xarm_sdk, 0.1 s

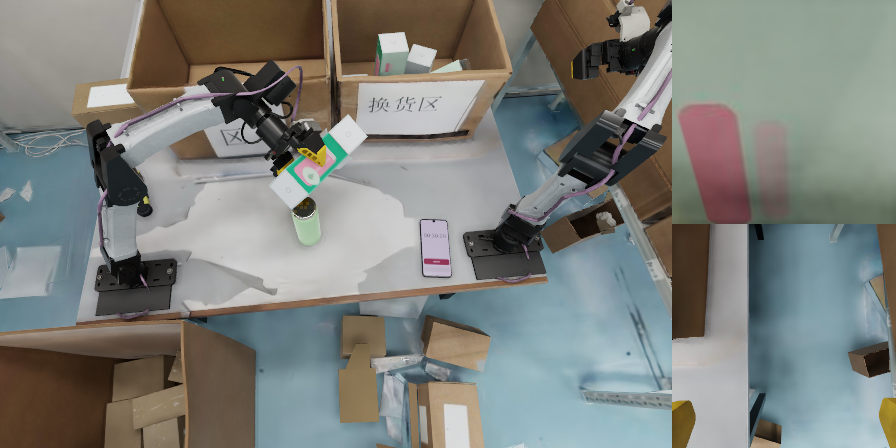R 274 -649 316, 50 -3 -87, 0 -100 4, 94. L 115 5 256, -63 -63 -45, 3 -60 80, 69. Camera -301 -18 911, 40 -3 -92, -9 -100 -1
right.set_servo_cartesian([274.2, -649.1, 315.8, 177.6, -29.7, 1.2])
right.set_gripper_position(850)
left.set_servo_cartesian([114.7, 5.2, 256.3, 119.4, 23.6, -32.5])
left.set_gripper_position(621)

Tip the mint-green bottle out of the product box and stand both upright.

right.set_servo_cartesian([274.3, -649.0, 315.9, 177.6, -29.8, 1.2])
left.set_servo_cartesian([138.9, -5.1, 278.4, 115.5, 5.0, -35.1])
left.set_gripper_position(599)
